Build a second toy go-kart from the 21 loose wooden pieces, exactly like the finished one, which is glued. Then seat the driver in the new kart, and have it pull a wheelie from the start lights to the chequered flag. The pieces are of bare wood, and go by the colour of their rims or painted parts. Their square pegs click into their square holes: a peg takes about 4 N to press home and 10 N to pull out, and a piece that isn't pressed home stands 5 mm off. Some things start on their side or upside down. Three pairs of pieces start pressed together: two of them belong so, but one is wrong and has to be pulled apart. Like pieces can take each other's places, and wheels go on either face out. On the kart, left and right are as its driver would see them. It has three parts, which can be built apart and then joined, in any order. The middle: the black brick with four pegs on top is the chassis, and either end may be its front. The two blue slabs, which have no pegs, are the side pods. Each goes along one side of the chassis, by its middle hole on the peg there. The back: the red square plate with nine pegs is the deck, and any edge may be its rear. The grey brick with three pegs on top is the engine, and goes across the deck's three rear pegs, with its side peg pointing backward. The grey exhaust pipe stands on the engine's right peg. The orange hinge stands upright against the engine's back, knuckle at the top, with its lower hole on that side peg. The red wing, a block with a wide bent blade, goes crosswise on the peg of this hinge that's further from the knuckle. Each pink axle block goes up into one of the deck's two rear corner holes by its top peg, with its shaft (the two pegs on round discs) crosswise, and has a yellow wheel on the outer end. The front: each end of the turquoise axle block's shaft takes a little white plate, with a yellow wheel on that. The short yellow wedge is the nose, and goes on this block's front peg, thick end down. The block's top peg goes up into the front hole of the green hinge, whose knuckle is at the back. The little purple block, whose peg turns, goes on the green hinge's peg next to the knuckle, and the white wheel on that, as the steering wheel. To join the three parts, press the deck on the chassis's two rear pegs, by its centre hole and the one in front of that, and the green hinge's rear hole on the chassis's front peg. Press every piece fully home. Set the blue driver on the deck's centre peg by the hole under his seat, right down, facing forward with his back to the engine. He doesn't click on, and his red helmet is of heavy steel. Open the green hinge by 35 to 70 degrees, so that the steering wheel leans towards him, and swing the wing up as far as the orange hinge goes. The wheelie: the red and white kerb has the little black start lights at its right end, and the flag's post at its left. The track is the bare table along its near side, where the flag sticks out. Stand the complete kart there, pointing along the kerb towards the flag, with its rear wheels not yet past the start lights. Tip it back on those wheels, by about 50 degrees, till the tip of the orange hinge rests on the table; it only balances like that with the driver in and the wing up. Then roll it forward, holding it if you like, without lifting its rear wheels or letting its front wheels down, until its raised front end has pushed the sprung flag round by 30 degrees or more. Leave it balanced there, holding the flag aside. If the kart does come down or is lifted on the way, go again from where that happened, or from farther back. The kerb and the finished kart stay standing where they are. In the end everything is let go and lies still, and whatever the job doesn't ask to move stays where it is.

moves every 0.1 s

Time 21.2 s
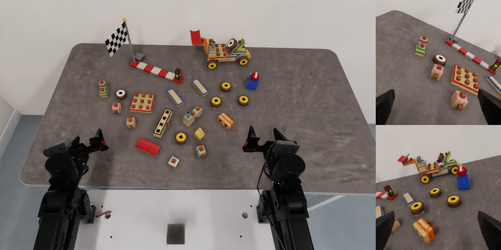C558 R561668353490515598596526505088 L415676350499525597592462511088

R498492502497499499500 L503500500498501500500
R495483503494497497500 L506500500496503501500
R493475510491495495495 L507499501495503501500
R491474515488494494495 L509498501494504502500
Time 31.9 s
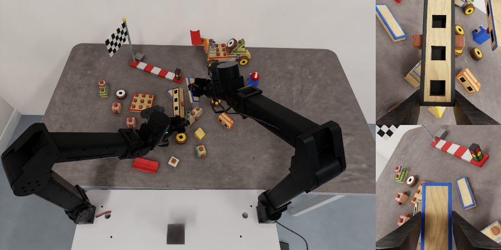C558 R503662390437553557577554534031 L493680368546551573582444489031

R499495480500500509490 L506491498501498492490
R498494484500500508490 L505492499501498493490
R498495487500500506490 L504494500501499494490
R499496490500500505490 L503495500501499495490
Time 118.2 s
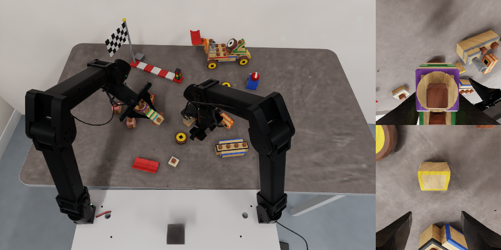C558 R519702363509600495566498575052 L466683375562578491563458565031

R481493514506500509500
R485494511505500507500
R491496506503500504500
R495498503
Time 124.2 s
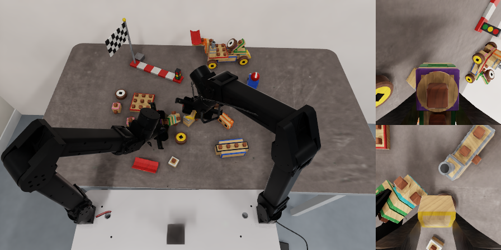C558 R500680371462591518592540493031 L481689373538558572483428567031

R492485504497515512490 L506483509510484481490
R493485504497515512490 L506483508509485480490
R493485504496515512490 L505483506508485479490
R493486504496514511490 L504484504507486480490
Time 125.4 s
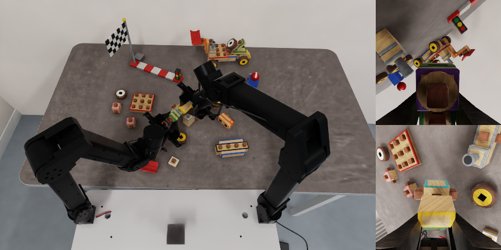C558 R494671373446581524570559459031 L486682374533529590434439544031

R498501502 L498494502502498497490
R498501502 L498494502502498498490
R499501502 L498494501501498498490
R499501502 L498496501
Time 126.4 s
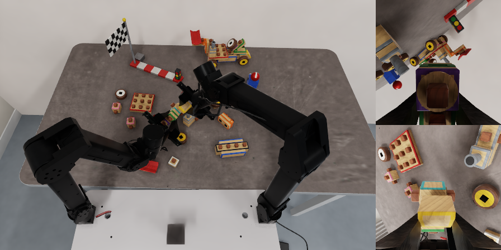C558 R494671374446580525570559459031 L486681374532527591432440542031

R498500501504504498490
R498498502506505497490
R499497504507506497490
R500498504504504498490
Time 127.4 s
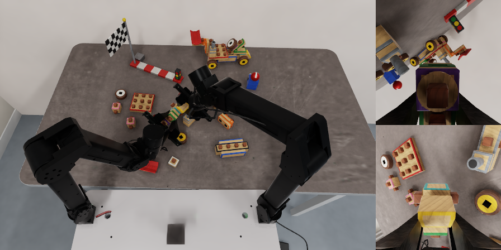C558 R492671374450580533570560460031 L486681374532527591432440542031

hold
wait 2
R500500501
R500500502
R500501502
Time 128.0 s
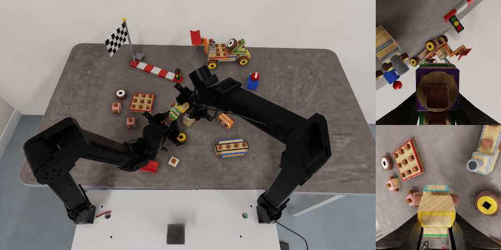C558 R493671375450580533569560460031 L486681374532527591432440542031

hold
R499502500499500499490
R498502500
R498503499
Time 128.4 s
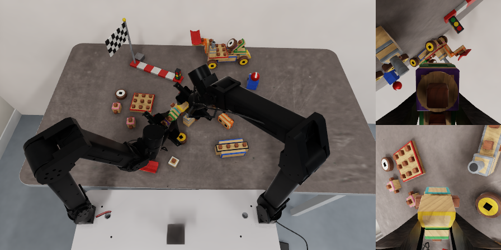C558 R492671375451580533569560460031 L486681374532527591432440542031

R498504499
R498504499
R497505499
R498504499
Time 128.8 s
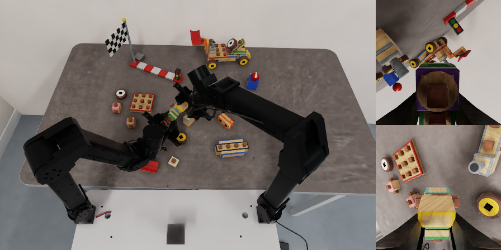C558 R492672376451580533569559460031 L485682374531528591432440542031

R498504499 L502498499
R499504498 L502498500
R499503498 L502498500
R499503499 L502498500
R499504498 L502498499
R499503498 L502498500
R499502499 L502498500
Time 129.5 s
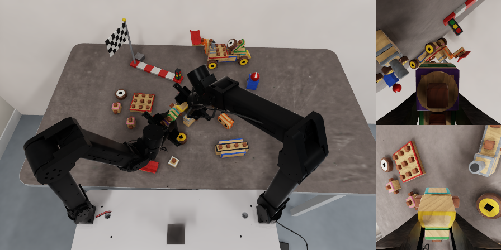C558 R492672376451580534570559459031 L485682374531528591432439542031

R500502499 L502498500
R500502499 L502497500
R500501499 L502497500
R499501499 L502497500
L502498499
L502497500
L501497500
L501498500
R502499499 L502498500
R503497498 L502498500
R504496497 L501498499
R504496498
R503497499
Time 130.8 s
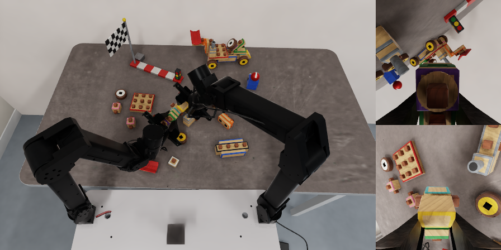C558 R492671375451581533570559459031 L486681374532527591432440542031

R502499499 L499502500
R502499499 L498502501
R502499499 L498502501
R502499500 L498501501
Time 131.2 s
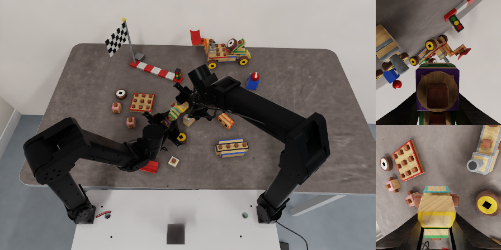C558 R493671375451581533570559459031 L486680374533526591432441542031

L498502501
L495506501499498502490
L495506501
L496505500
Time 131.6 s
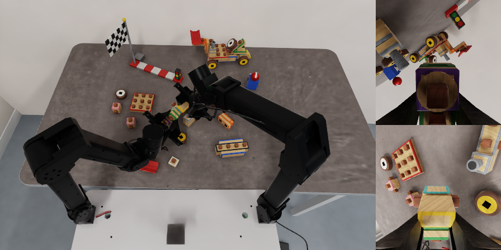C558 R493671375451581533570559459031 L487680374534525591431441542031

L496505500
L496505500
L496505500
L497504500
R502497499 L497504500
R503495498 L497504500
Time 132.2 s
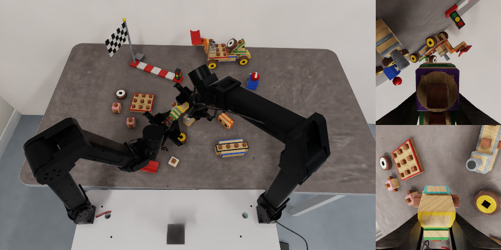C558 R493671374451581532570559459031 L487680374534525591431441542031

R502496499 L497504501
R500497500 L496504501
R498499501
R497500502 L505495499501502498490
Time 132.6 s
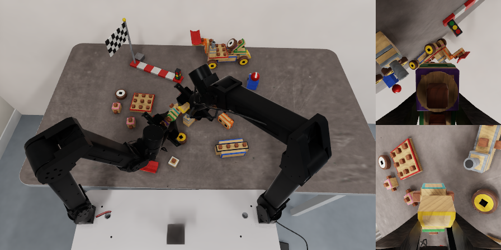C558 R493671374451581532571558459031 L485682374530528591432439541031

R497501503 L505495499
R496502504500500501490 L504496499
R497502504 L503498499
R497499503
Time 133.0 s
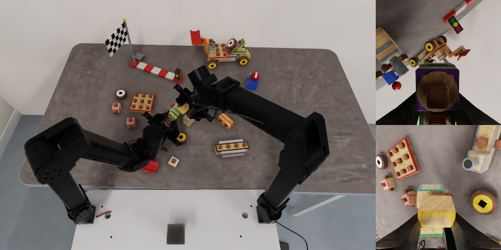C558 R493672374452582531571557459031 L485681374531527591432440541031

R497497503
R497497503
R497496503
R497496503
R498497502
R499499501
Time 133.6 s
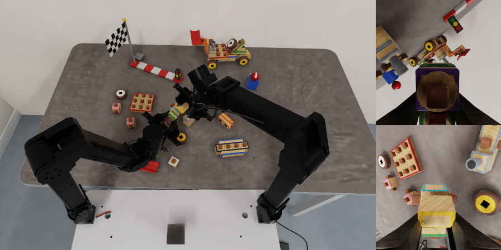C558 R492672374451581531571558460031 L485681374532526591431440541031

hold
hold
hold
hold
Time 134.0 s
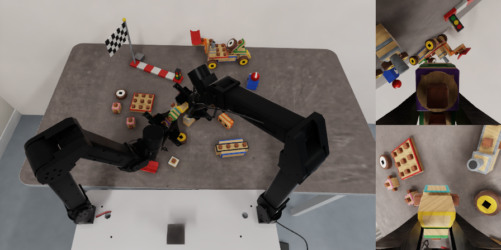C558 R492671375451581532570559460031 L486681374532526591431440542031

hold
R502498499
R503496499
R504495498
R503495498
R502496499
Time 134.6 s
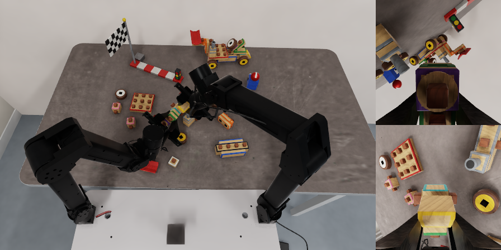C558 R493670374451581532570558459031 L486681374532526591432440542031

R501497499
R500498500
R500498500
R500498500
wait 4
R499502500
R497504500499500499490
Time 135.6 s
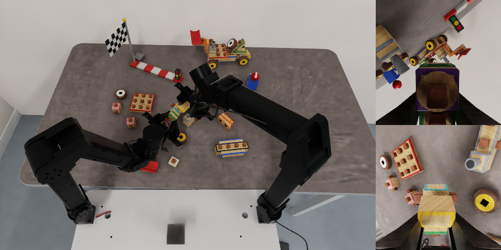C558 R493670374451581531570558459031 L486681374532526591432440542031

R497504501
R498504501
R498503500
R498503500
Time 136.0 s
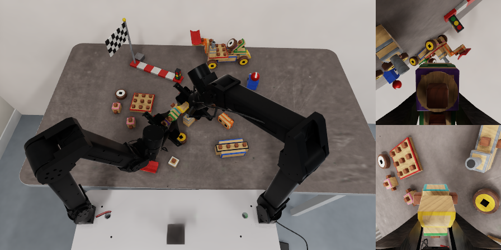C558 R493671374451582531571558459031 L486681374532526591432440542031

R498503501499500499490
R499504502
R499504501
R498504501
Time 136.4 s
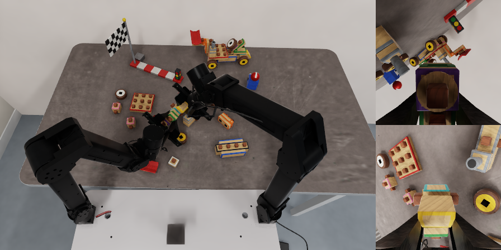C558 R492672374452582530571557459031 L486681374532527591432440542031

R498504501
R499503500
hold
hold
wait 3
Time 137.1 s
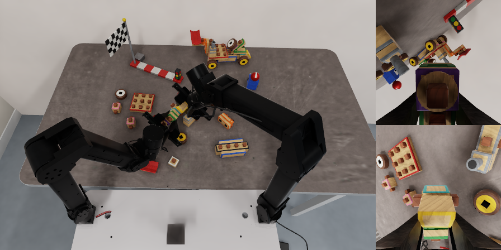C558 R492672375452582530571557459031 L486681374532527591432440541031

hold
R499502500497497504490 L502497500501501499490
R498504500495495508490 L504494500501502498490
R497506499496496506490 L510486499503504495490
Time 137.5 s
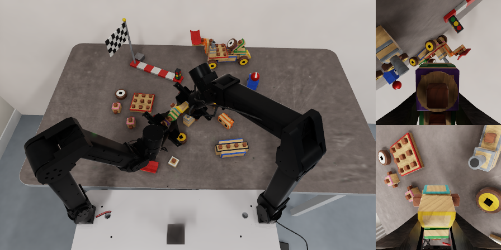C558 R492673375446580526569559458031 L486681374532527591432440542031

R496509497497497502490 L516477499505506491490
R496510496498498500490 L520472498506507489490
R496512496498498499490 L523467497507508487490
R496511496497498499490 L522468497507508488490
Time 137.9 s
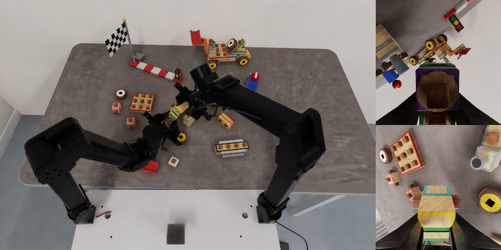C558 R491673375445580526568560459031 L486681374532526591432440542031

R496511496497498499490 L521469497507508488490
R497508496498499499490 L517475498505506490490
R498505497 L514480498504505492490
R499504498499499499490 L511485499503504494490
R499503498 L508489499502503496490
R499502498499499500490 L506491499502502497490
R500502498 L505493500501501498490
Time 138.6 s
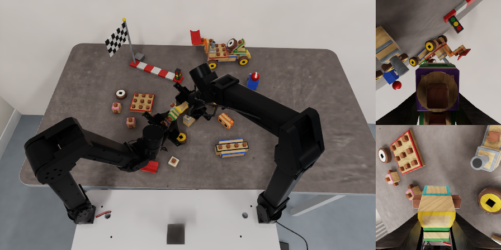C558 R491674375445580525569560459031 L485681374532527591432440542031

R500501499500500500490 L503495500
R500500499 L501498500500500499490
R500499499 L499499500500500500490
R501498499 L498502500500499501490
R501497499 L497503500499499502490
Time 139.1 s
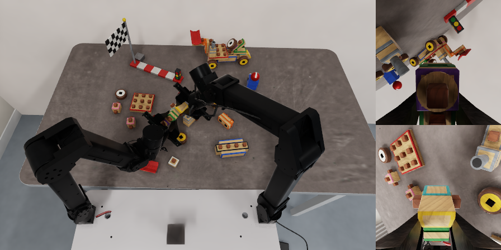C558 R491674375445580525569560459031 L486681374532527591432440542031

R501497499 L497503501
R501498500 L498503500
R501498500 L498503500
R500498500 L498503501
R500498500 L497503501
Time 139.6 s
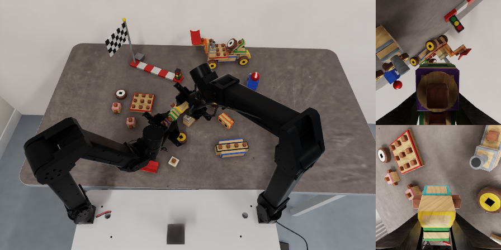C558 R491673375445580525569560459031 L486681374532527591432440542031

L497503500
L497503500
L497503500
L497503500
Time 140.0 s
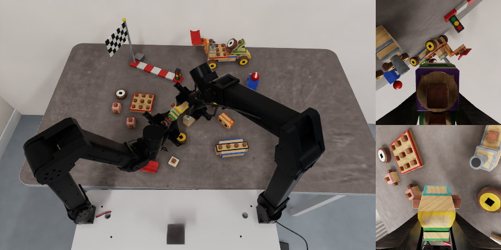C558 R491673375446580525569560459031 L486681374532527591432440542031

L497503500
L498503500
L498503500
L497503501
R500499500501500500514 L498502501
R500499500501500500514 L498502501
R500499500501500501511 L498502501
R500502500 L506492499502502496490
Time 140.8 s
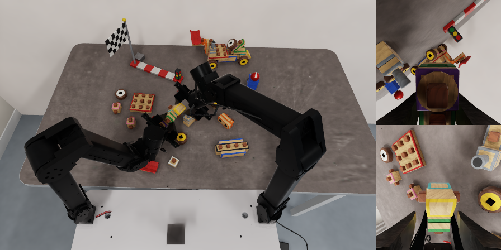C558 R491672375445580526569560460043 L483684374528530591434438541031

R499503500 L508491499502503496490
L506493500501502497490
L504496500
R506494497 L503497499
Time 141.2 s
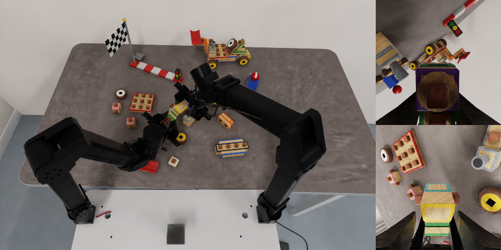C558 R491672375445579526568561460043 L485682374530528591433439541031

R511485495 L502498499500501499490
R511487487494498497500 L496492504500499499490
R508493480489496495500 L491487508500498499490
R501506476485495494500 L480491516500494499490
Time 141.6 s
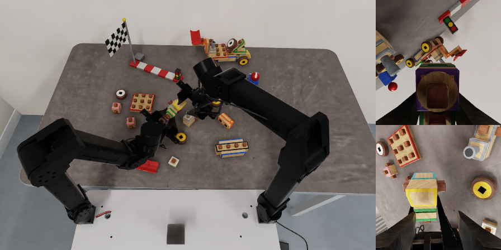C558 R494668372446582520571557458043 L484679375530527591431440541031

R497514477484495494500 L473498521500491500490
R495515481486496495500 L473502520499491501490
R495514482488496495507 L471502518499491500490
R495514482488496494507 L468503519499490500490
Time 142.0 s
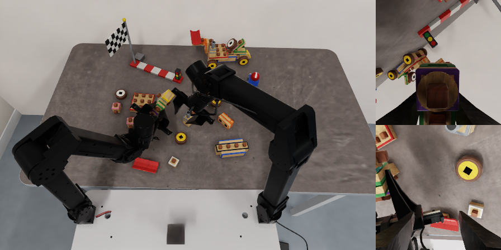C558 R492674364452588501577542453048 L472678384518527595427440531031

R495515481488496494500 L466503520500490500490
R498510487492498496500 L479502512500494500490
R498510487491498496500 L479502510500494500490
R497513485490498495500 L473502513500492500490
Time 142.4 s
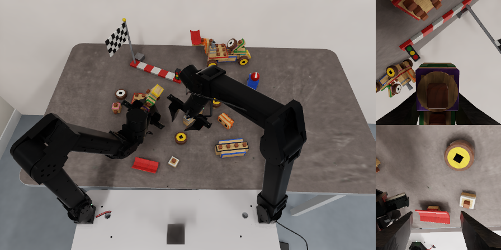C558 R490679359458590489581532452050 L462679389509527596424440524031

R497519480487497494500 L464503516500489500490
R498512486491498496500 L477502510500493500490
R499512486491499496500 L476502508500493500490
R499516484490498495500 L469502510500491500490
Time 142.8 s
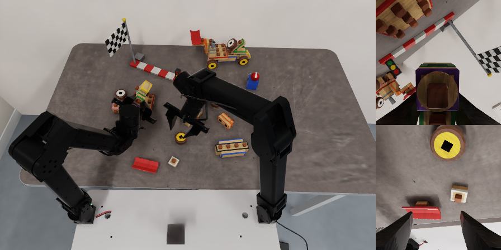C558 R489684354463590477585522452050 L451679394498527596422440516031

R498521479487498493500 L462503512500489500490
R499513485491499495500 L476502507500493500490
R500512485492499495500 L478502505500493500490
R500514485491499495500 L475502505500493500490
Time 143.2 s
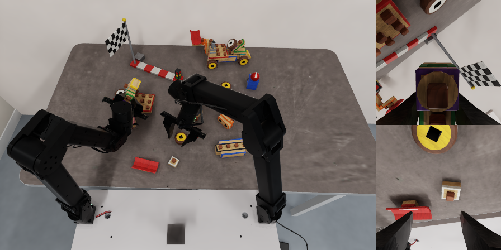C558 R488691348469589466587512452050 L441680397489527596421439508031

R501516483490499494500 L472503506500492500490
R501512485492499495500 L478503505499493500490
R501507489494500496500 L485502503499495500490
R501507491496501497500 L487501502500496500490
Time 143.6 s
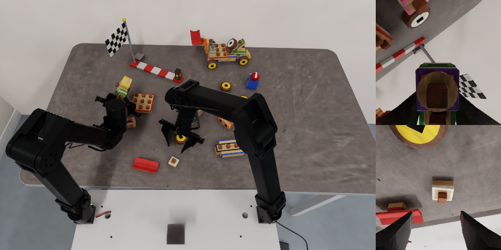C558 R487695344474588459588505454050 L433680398482527595420439502031

R501508492496501497500 L488502501500496500490
R500508492497501498500 L489502501500497500490
R500508493497501498500 L490501501500497500490
R500507493497501498500 L491501501
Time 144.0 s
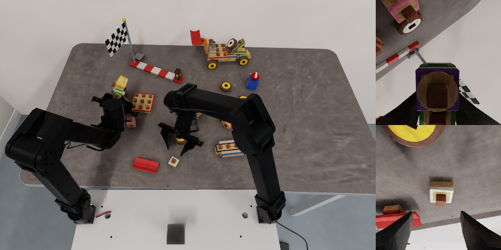C558 R487698342475587458588503453050 L430681399479527594420439500031

R501507493497501498500 L492501501500497500490
R501507493497500498500 L492502501
R501505495 L494501500
R502503496 L496501500
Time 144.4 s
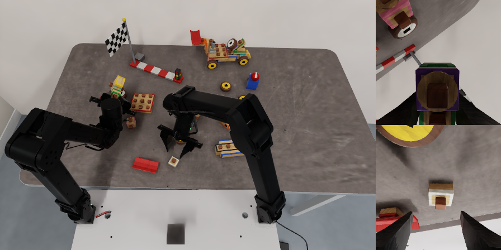C558 R486700341475587457589502454050 L428681399477527594420439498031

R503501497
R503501497
R502500496
R502500496
R503501497
R502501498
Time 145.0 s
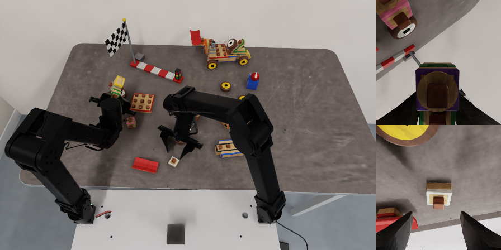C558 R487700341476586456589501454050 L427681399477527594420439498031

hold
hold
hold
R499505497
R497510495
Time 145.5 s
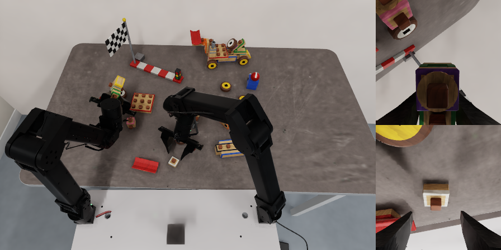C558 R487702339477586455588500453050 L427681399477527594420439498031

R494515493
R493519492
R494516493
R494512496
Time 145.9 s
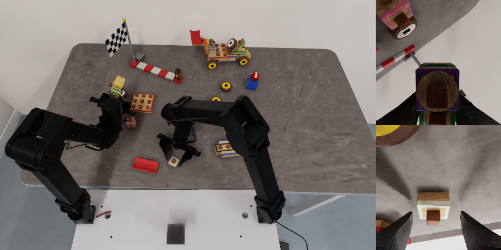C558 R486707336477586455589499454050 L427681399477527594420439498031

R495507499
R497505500
R498502501501501500460
R499501501501501500460
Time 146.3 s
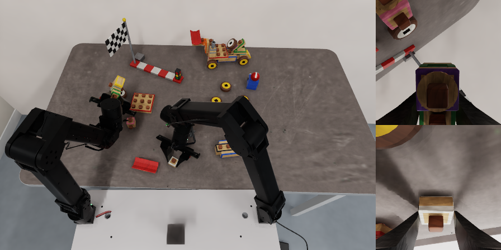C558 R484709335476586455588500453033 L427681399477527594420439498031

R499500501501500500465
R499500501501500500470
R500500501501500500470
R500500501501500500470
R499495501
R499490500
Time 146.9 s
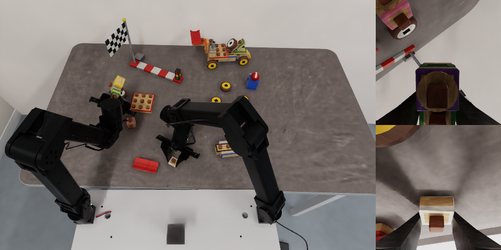C558 R484709335476586455588500453031 L427681399477527594420439498031

R500482500
R501477501
R501478500
R502481499
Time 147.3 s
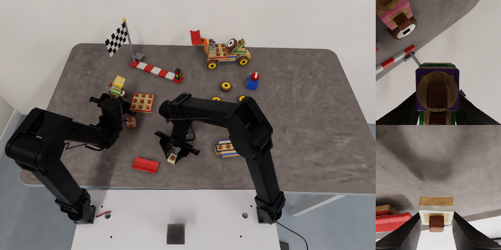C558 R484701336476586456588501453031 L427681399477527594420439498031

R502489500
R501495500
hold
hold
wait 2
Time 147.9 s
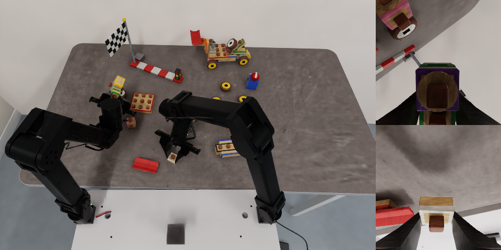C558 R484700335476586456588500453031 L427681399477527594420439498031

R499496503499501501490 L498499495498503502490
R496494505499503501490 L496498490497506504490
R494492508498506501490 L495498483496512508490
R493491509497508501490 L496499477495516511490
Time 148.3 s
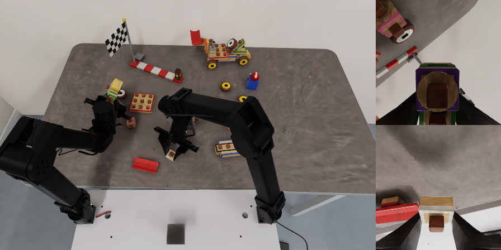C558 R482697338473586457586501449031 L424680394483529594424435506031

R492488511496509502490 L499499474495518514490
R491485512495510502490 L503500473496520514490
R490483513494511503490 L506501475496521514490
R491481514493512503490 L509500477497521515490
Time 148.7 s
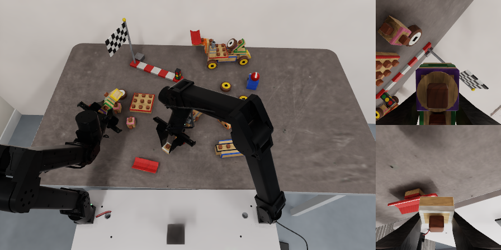C558 R479691343465583457579501438031 L424679383499532595439425525031

R492481514493512502490 L513499479498521515490
R492480514493512502490 L515499480498520514490
R492480514493511503490 L516497481499520514490
R493480514493511503490 L517496481499521514490
